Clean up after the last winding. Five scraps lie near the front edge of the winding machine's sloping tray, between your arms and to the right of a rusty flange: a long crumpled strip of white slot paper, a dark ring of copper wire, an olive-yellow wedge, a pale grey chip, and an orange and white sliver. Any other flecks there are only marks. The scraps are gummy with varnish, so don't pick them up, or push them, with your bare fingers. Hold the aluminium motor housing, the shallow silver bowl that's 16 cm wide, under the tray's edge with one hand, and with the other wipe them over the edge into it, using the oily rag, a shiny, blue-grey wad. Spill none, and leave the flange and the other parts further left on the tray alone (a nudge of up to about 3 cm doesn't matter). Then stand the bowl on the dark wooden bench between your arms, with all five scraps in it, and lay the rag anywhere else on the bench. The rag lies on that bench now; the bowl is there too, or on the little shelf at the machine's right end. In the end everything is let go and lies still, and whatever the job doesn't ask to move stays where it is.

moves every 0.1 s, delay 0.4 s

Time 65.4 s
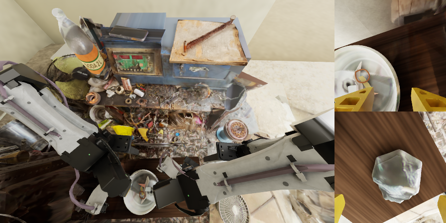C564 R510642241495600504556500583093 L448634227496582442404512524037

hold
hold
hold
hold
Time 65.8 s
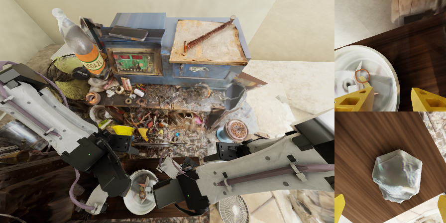C564 R510642241495600504556500583093 L448634227496581442404512524037

hold
hold
hold
hold
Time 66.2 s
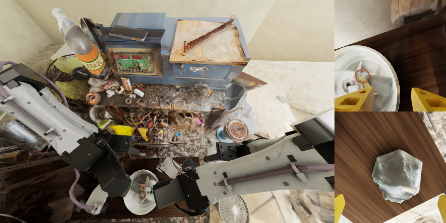C564 R510642241495600504556500583093 L448634227496581442404512524037

done
